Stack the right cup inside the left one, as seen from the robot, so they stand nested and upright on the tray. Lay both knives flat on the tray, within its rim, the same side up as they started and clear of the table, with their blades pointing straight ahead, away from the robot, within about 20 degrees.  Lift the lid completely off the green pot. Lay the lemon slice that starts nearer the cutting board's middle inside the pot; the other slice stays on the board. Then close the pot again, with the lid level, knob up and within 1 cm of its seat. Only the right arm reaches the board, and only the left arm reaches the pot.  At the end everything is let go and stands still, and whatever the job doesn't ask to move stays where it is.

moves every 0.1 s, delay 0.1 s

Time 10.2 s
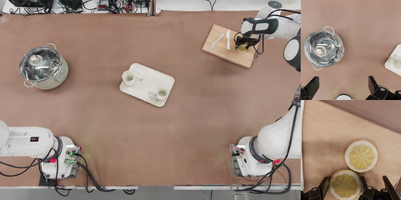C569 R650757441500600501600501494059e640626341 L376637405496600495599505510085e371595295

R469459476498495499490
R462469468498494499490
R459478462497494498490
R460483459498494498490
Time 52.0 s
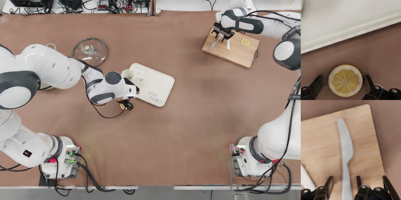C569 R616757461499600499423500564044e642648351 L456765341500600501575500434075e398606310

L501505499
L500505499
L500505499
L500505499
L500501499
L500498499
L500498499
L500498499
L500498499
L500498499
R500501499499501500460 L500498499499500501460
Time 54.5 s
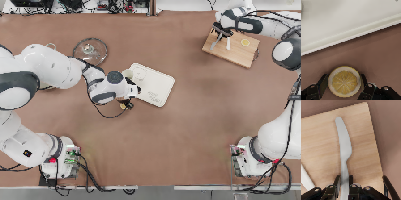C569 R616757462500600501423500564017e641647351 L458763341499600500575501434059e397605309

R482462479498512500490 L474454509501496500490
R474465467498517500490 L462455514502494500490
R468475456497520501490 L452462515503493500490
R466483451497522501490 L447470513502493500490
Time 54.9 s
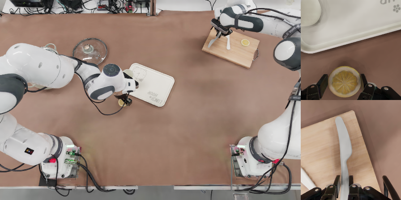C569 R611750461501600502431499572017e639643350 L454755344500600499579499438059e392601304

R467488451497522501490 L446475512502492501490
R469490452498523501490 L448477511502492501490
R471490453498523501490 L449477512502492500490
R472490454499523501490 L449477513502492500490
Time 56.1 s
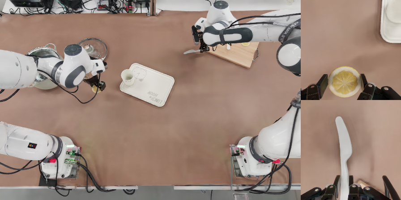C569 R579750431500600500490500599017e628625339 L417741360499600499593501462059e378594288

R475489457500523500490 L453477510502492499490
R475489457500524500490 L454477510502492499490
R476489457499524500490 L454478509501492499490
R476489457499524500490 L455478510501492499490
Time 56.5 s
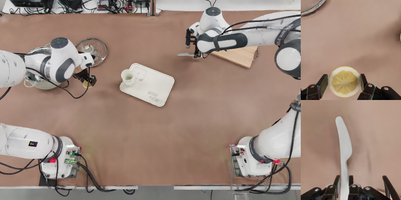C569 R569751421500600500512500599017e623621336 L404737366499600499596501471059e376593285

R476489458499524500490 L456477511501492499490
R476489458500524500490 L457477512502492499490
R476489459500523500490 L457476514502492499490
R476489459500523500490 L456477514502492500490
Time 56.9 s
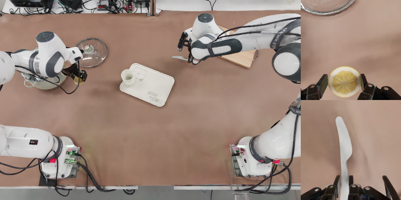C569 R559751411500600500534500594017e618618332 L392733370499600499598501481059e373592283

R476489459500524500490 L456477514501493500490
R476489459500524500490 L455478514501493500490
R476489459500524500490 L454479514501493500490
R477489460499524500490 L454481514501493501490
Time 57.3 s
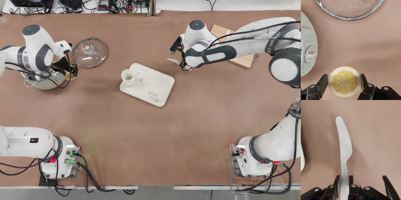C569 R549751401500600500554500584017e612616328 L380729375500600499600500491059e372592282

R477489460499524500490 L454483515501493501490
R477490461500524500490 L454486515501493501490
R477490461500524500490 L454489516501493501490
R477490461500523500490 L453493517500493501490
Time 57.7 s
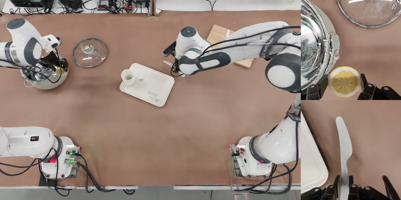C569 R539751392500600500572500570017e607615325 L368725380500600500600500501059e370592282

R477490461500523501490 L453496518500493501490
R477490462500524501490 L453499519499493500490
R477490462500524501490 L453501520499493500490
R478490462499524500490 L453501520499493500490
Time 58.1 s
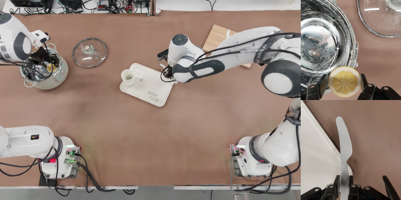C569 R529751382500600501585500552017e602615321 L355723385500600501599500511059e368593286

R477490462499524500490 L454501521499493500490
R477489463499524500490 L454501520499493500490
R476489464499524500490 L455504520499493500490
R476489465500524500490 L456507520499493500490
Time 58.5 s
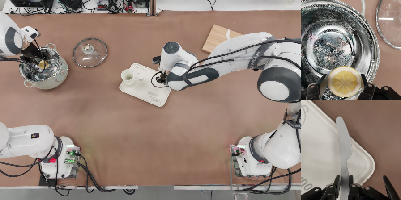C569 R519752371500600500595500531017e597615318 L342723390500600501598500520059e365594293

R475492467500523500490 L465517516500495500490
R474495468499523500490 L474527512500497500490
R481505476499518501490 L485532509
R488516484499513501490 L492535507
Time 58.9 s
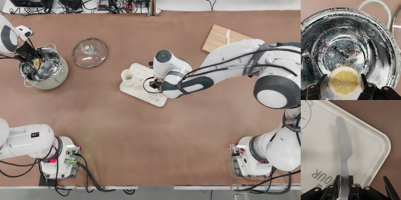C569 R511752361500600501599499510017e593615314 L332728394499600500596501526059e363597300

R495521493499508501490 L496534506
R499524498498505500490 L497532505
R500520500498504500490 L498531504
R499514501499503500490 L498530504
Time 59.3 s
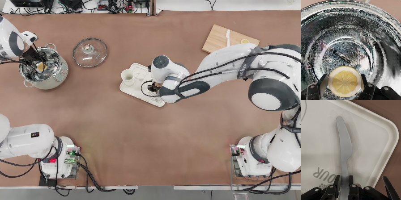C569 R509757358500600501600500504017e590617314 L331739394498600499596503526059e361600308

R497506501499503501490 L499521503
R497501500 L499519503
R497499500 L499516503
R498498499 L499515504502501498490
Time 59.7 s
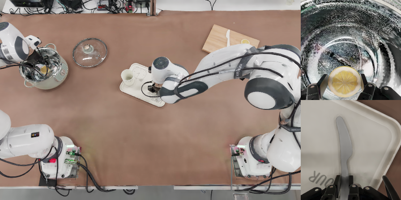C569 R509760359500600501600500503017e589619315 L331747394498600498596503526059e360603313

R498498499 L499512504
R498498499 L499511504
R498498499 L499509505503500498490
R498498499 L499508505503500498490
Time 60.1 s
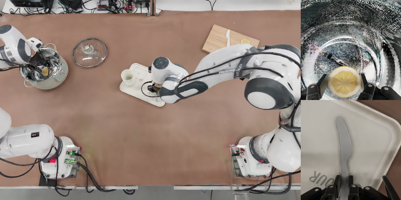C569 R509760359500600501600500503017e589619315 L331751394498600498596502526059e360604316

R498499499 L499507504503501499490
R499499499 L498507504
R499499498 L498507504
R499499498 L498505503
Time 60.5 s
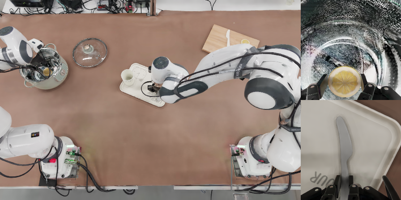C569 R509760359500600501600500502017e589619315 L331753395498600499596502526059e359605317

R499499498 L499503503
R499499498 L499502503
R499499498 L499502503
R499499498 L499502503
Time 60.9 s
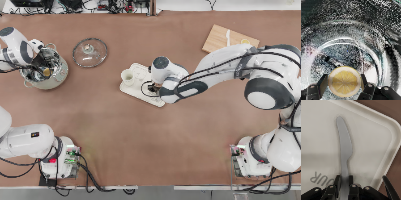C569 R509760359500600501600500502017e589619315 L331754395498600499596502526059e359606318

L499502503
L499502502
L499501501
hold
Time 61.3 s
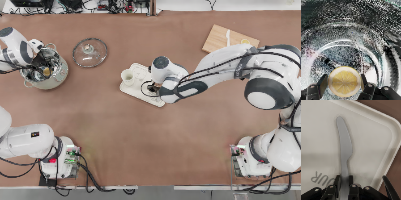C569 R509760359500600500600500501017e589619315 L331754395499600500597501526059e359606318

hold
hold
R501502500 L500501499500499500516
R500504500 L500501499500499500516
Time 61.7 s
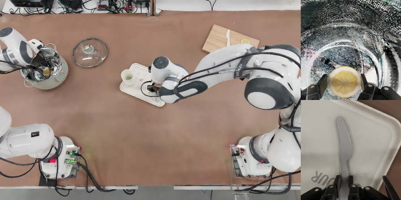C569 R508760359500600500600500501017e589619315 L331754396499600501597501526059e359606318

R500504500500500500514 L500495499500500500516
R500504500500500500510 L500488499500500500512
R500498501500500500510 L500472499
R500493501 L500457499
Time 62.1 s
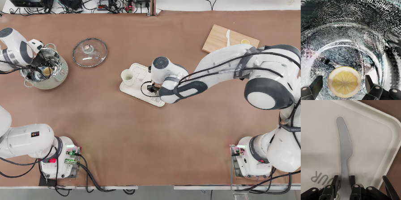C569 R509760359500600500600500501026e589619315 L331754396499600501597501526075e359606318

R500491501 L500452498
R505477503 L501438495
R511464506 L500430493
R522463512500500499516 L504429494
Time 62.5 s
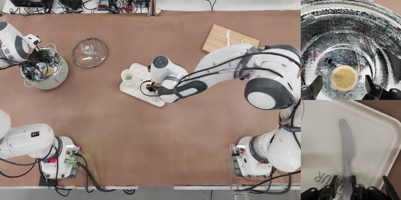C569 R507758359499600500600501500027e589619315 L331745398500600502597499526075e360603313

R531466517500499499516 L508431496498501501500
R532476514500498499515 L508447496498501502500
R538486514499498499500 L518462502498503502500
R541491515 L526475509498504503500
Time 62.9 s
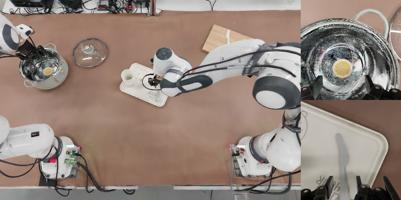C569 R512750365499600501600501498044e593615314 L333729399502600502597498524075e362598304

R545492517499499499500 L534484514497505503500
R547491520 L537488518497505503500
R547490521 L535491520497505503500
R547489521500499499500 L533494522497505504500
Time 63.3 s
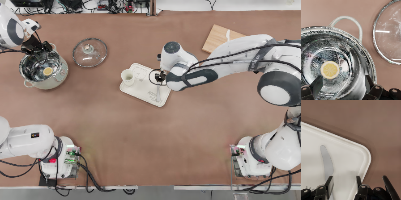C569 R521750372499600500600501497044e597613315 L344725404503600503598497518075e364598304

R546489522 L531496523497505504500
R546489522 L531497524497505504500
R546489521500499500500 L531496525497505504500
R546489521 L531496525497505504500
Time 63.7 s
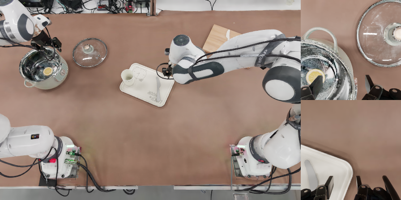C569 R532749381500600500600500496044e602612317 L356725411503600503599497511075e366599308

R546489521 L531496526497505504500
R546489521501499500500 L531497526497505504500
R546490520 L531499526498505505500
R545490520501499499500 L530500526498505505500
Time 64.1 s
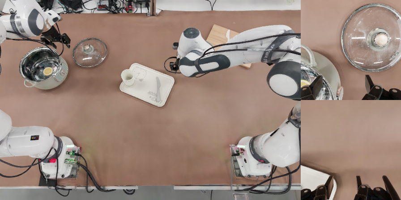C569 R543748389499600500600501495044e606611318 L367725419504600502600496504075e368602314

R545490520500499500500 L530502526498504505500
R544490520 L530503526498504505500
R545489520500499500500 L530504526498504505500
R544489521 L530506526498505505500
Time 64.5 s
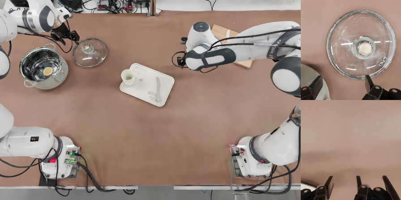C569 R554747397499600500600501494044e610610320 L378727426504600502600496498075e370606320

R543489521500500499500 L529508526498505505500
R542489521 L528510527498505505500
R542489522 L520515522498503505500
R541489523 L513521517498502505500
